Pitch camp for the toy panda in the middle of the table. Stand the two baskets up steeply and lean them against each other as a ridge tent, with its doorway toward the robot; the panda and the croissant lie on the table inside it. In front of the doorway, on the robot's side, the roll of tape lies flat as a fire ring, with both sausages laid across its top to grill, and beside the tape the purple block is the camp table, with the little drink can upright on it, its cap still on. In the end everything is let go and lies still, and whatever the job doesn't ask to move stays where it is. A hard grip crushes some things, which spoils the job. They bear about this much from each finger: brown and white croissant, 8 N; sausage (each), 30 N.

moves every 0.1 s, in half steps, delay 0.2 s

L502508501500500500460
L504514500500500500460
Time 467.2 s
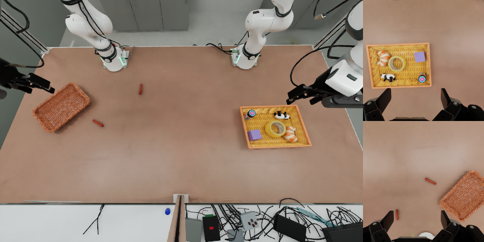C571 R363616322502600507400502504089e362566434 L613624310498600497400498502089e624564431

L511534500500500500460
L518552499500500500475
L529572499500500500491
L535586500
L539592501
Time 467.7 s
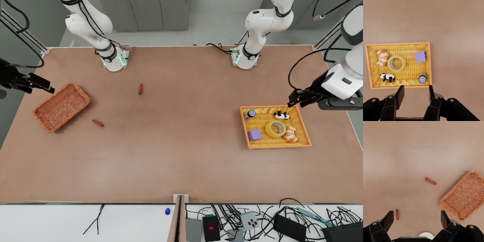C571 R363616322502600507400502504089e362566434 L613629310498600497400499502047e624564431

L538592503500500500500
L535590504
L535590504
L533590503500500500500
L535590504
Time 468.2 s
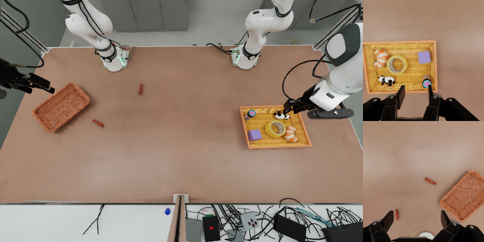C571 R363616322502600507400502504089e362566434 L620648310499600498400499501046e625564430

L534588501
L534588501498500499500
L534588501
L536590502501500498500
L536590502
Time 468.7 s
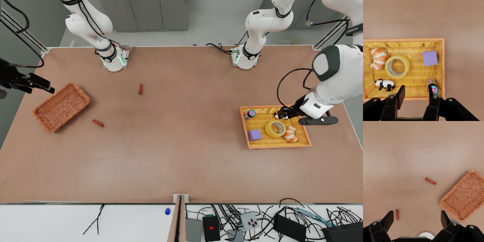C571 R363616322502600507400502504089e362566434 L626665310499600499400499500046e626566426

L537590500
L538590499
L539590499
L539588501499500497500
L539588501
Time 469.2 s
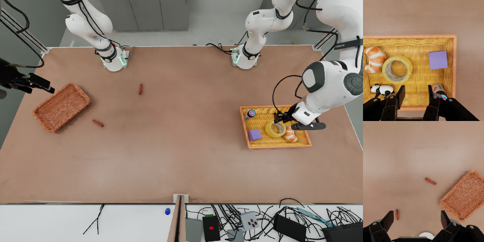C571 R363616322502600507400502504089e362566434 L631683310499600500400499499046e627568420

L535582500
L532572501
L529560499
L520538500
L518530499500500500500
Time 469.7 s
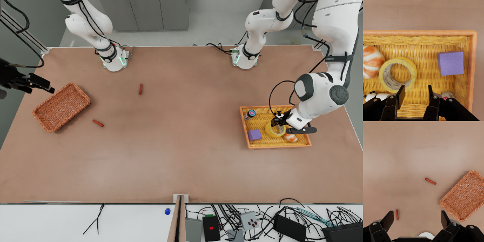C571 R363616322502600507400502504089e362566434 L637698310500600500400500498046e628571414

L515524500
L515522500
L516522498
L514520497
L512516498
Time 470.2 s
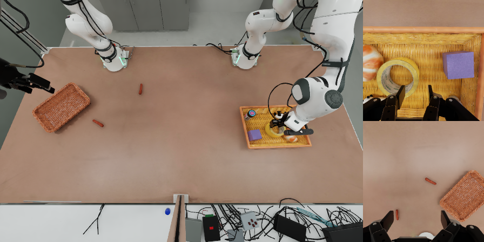C571 R363616322502600507400502504089e362566434 L639704311500600501400500498046e629573410

L512516498
L512516498
L512516498
L509510499
L507506499
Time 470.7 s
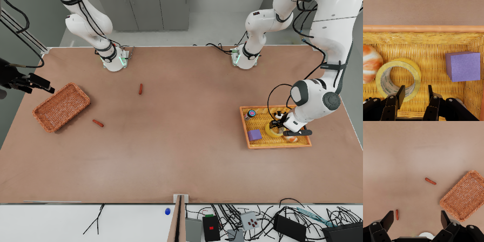C571 R363616322502600507400502504089e362566434 L640707311500600501400500498046e629574409

L507502499
L507500499
L507500499
L504500500
hold
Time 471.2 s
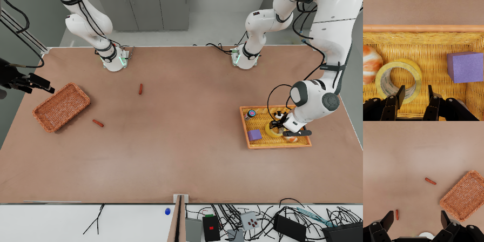C571 R363616322502600507400502504089e362566434 L641708310500600501400500498046e630575408

hold
hold
hold
hold
hold
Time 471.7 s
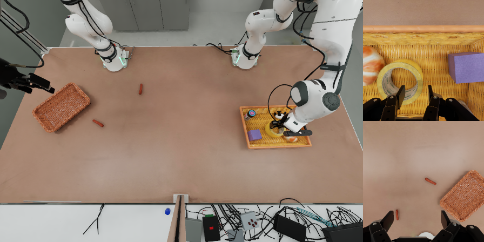C571 R363616322502600507400502504089e362566434 L641708310500600500400500499046e630575408

hold
L497506501
L497514503
L497532503
L495548502
L495562502
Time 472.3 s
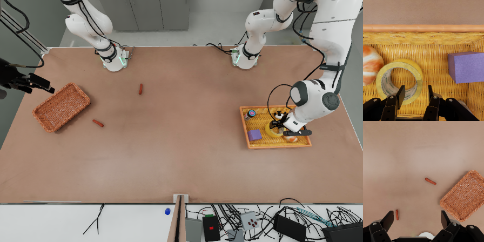C571 R363616322502600507400502504089e362566434 L641709311500600500400500498046e630575407

L494568499
L494558498
L493546495
L493528495
L494516493
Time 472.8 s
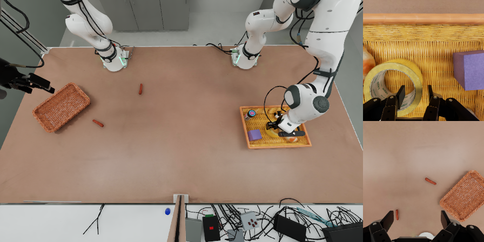C571 R363616322502600507400502504089e362566434 L641720312500600500400500498046e630578403

L492506492
L492502492
L492502492
L492502492
L492502492
L494502493
L497502492500500500460
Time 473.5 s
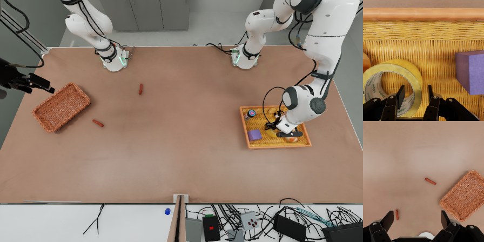C571 R363616322502600507400502504089e362566434 L641721312500600500400500498046e630579402

L499502493501500498460
L501502494501500498460
L502500496501500498474
L501500498501500498482
L501500498501500498482
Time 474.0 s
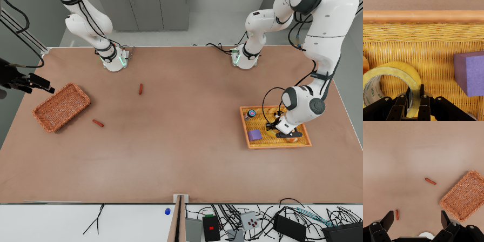C571 R363616322502600507400502504089e362566434 L640721311500600500400500499019e630580401

L501494498501500498482
L503486499
L502466501
L505448504
L507424505
L507402509
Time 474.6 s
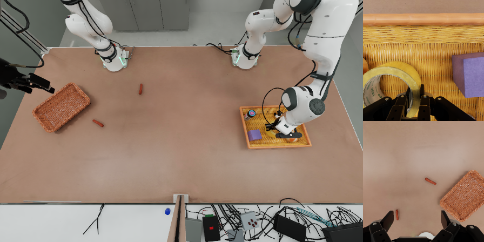C571 R363616322502600507400502504089e362566434 L639721310500600500400500499019e630579402

L506392516
L507390520
L508408523
L507428525
L507450525
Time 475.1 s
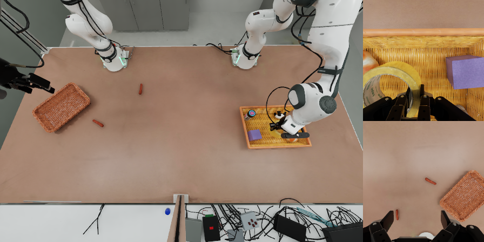C571 R363616322502600507400502504089e362566434 L639708308499600500400499499019e629576406

L508468523
L508476523
L508476523
L508476523
L508476523
L507478520
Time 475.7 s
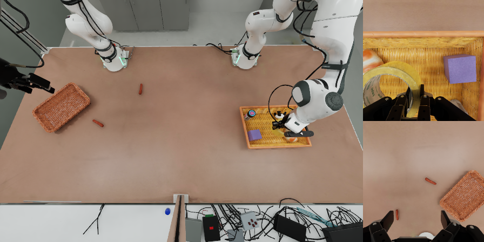C571 R363616322502600507400502504089e362566434 L639704308499600500400499499019e629574409

L505482519
L504488517
L502496512
L502500505
L501504498
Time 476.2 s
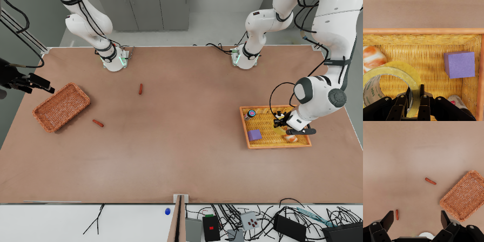C571 R363616322502600507400502504089e362566434 L640701311500600500400500499019e629572412

L502506494
L501504494
L501504492
L501504492
L501504492
L501504492
L501504492
L501504492
L498496495
L497490497
L485478505
L474464511
L454458526
L442454540
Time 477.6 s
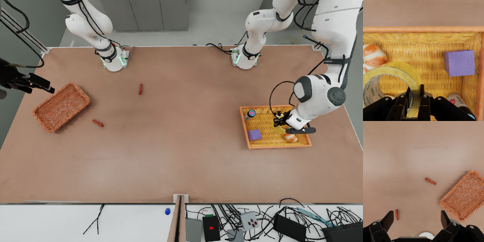C571 R363616322502600507400502504089e362566434 L639700311501600500400501499019e628571414

L427462558
L419472572
L415482581
L417486582
L419486579
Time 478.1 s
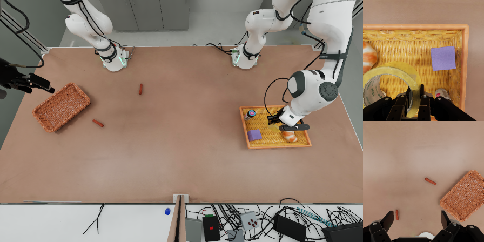C571 R363616322502600507400502504089e362566434 L626696316501600500400501499019e626569419

L420486575
L421486573
L421486573
L424486572
L424486572
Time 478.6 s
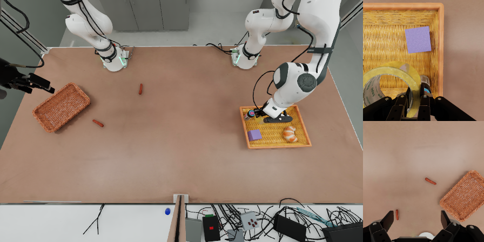C571 R363616322502600507400502504089e362566434 L610696327500600501400500499019e623566426

L425486570
L425486570
L425486570
L425486568
L425486568
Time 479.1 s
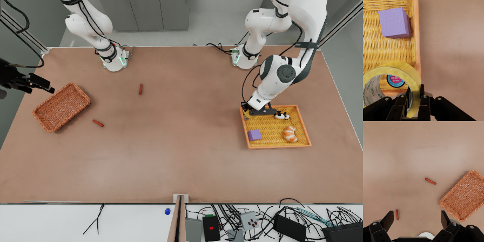C571 R363616322502600507400502504089e362566434 L594696337501600501400501499019e620564432

L425486568
L425490568
L425492568
L426498566
L426502566
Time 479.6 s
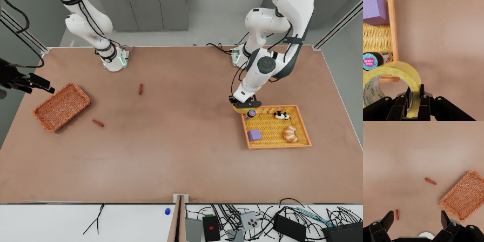C571 R363616322502600507400502504089e362566434 L578697347502600501400502499019e618563436

L427504565
L427506565
L427508565
L425510564
L424512561
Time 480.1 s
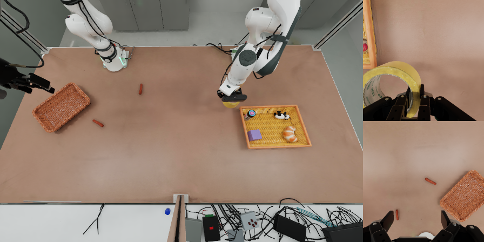C571 R363616322502600507400502504089e362566434 L563699358502600500400502500019e615563438

L423514559
L421518558
L420524555
L421526553
L420526551
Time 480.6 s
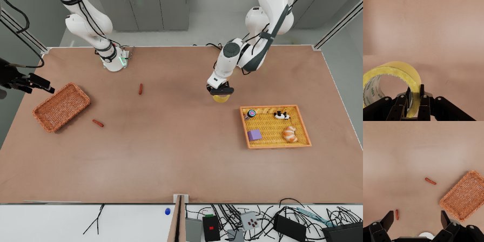C571 R363616322502600507400502504089e362566434 L549700369501600499400501499019e612563439

L417526547
L411524545
L410524544
L409524546
L409524546
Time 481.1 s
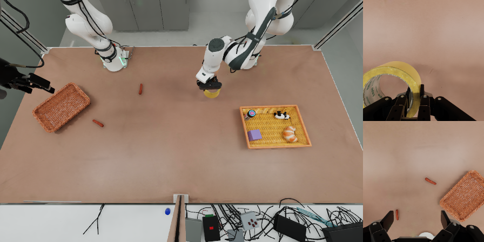C571 R363616322502600507400502504089e362566434 L535704379501600499400501499019e608565436

L409524546
L409524546
L406524547
L406524547
L408524548
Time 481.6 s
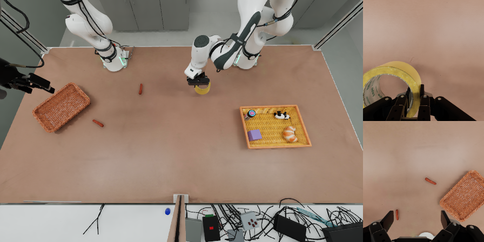C571 R363616322502600507400502504089e362566434 L519708388501600499400501499019e602568431

L408524548
L410524549
L410522549
L412522549
L412522548
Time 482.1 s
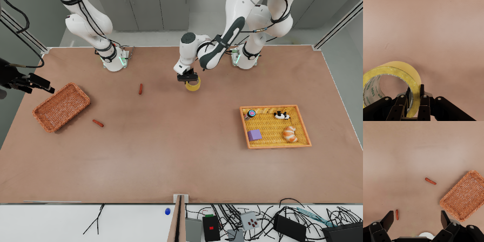C571 R363616322502600507400502504089e362566434 L503711398499600499400499499019e593573426

L419522542
L440520529
L452524521
L461528514
L467528510
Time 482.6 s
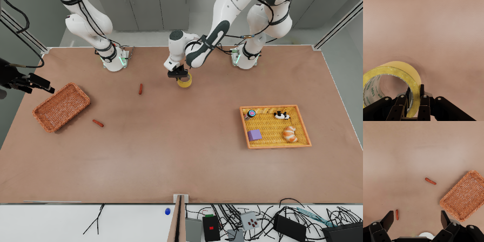C571 R363616322502600507400502504089e362566434 L490715407499600499400499499019e585578424

L475522509
L480522507
L486520503
L488520502
L490520502
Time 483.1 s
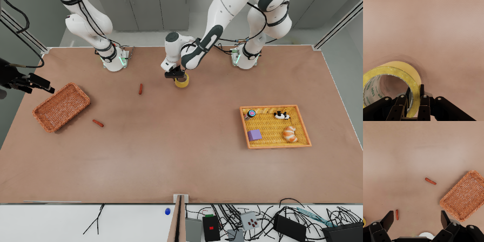C571 R363616322502600507400502504089e362566434 L486719409500600500400500499019e581582422

L490518502
L490518502
L491520501
L491514501
L489510500
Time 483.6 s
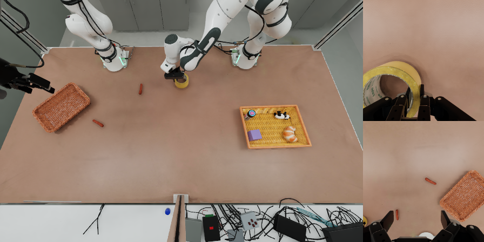C571 R363616322502600507400502504089e362566434 L486722409501600500400501499019e579583422

L489506500
L489504500
L491502501
L491504501
L493504501
L495504502
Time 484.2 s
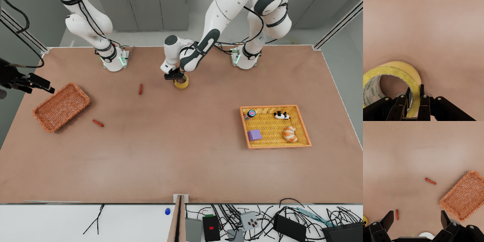C571 R363616322502600507400502504089e362566434 L486723409501600500400501499019e578584421

L497502501
hold
hold
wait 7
L499502502500500500518
L499502502500500500518
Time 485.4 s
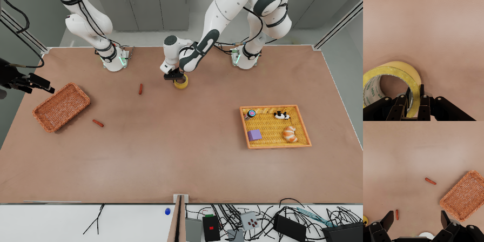C571 R363616322502600507400502504089e362566434 L485723409500600500400500499019e578585421

L499502502500500500518
L499502502500500500509
L502490501
L502478501
L505458498
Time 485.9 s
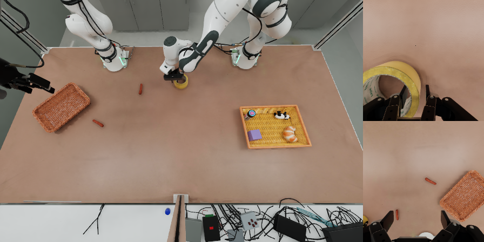C571 R363616322502600507400502504089e362566434 L484724409501600501400501499036e577585420

L510440498
L525428487500504500540
L540418478500506500540
L563424464501514498540
L583438457501518498531
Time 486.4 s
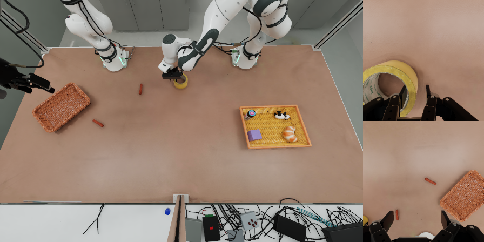C571 R363616322502600507400502504089e362566434 L482719408499600500400499499052e579584421

L602454454502522496517
L611466454503524497500
L613472454503526499500
L611472454503526499500
L608472455502526501500
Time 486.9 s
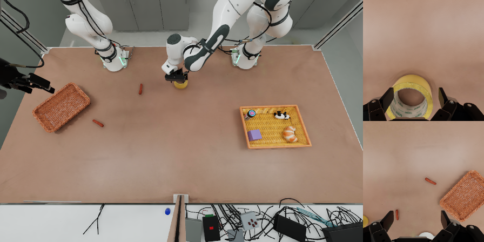C571 R363616322502600507400502504089e362566434 L493713396501600500401501512082e587579420

L606470456501526503500
L604470455501526503500
L604470455499526502500
L604470455499526502500
L603470457499526502500
